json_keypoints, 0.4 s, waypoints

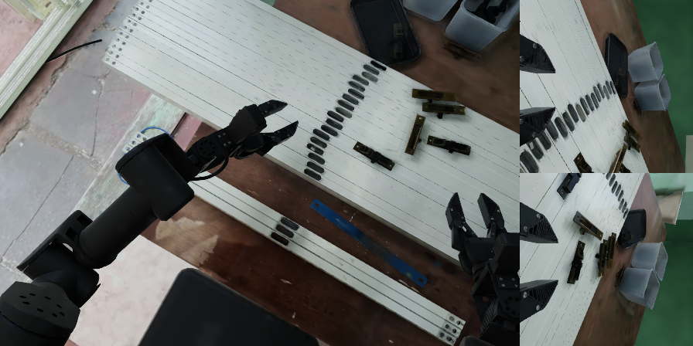R 565 -270 145, 81 34 -48, 45 -88 14, 45. L 547 142 123, 81 -36 -46, -47 -87 -15, 42. Camera 230 29 934, 21 12 -97, 50 -87 0
{"right": {"points": [468.2, -310.8, 202.2, 551.0, -241.8, 140.1, 580.0, -299.1, 149.0]}, "left": {"points": [450.0, 185.2, 179.0, 532.5, 115.0, 118.7, 561.8, 169.2, 127.8]}}

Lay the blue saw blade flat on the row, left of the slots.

{"right": {"points": [472.4, -367.3, 223.2, 512.8, -298.5, 128.0, 561.1, -338.1, 141.4]}, "left": {"points": [437.7, 92.0, 188.8, 476.7, 14.3, 100.7, 525.5, 49.0, 112.8]}}
